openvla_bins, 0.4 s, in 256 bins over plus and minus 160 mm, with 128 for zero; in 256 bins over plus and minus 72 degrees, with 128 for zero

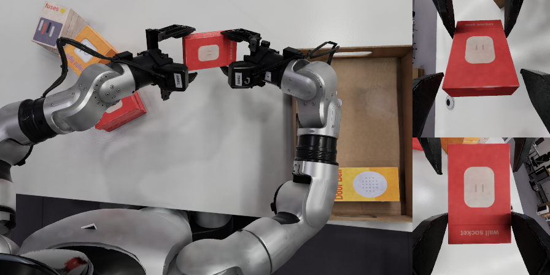R 33 -151 629, -73 -40 56, 0 -81 -59, 58. L -26 -146 626, 73 -40 56, -1 81 59, 77. Camera 740, -13 -7 -99

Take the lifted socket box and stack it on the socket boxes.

128 129 128 128 128 128 130 128 128 128 128 128 128 255
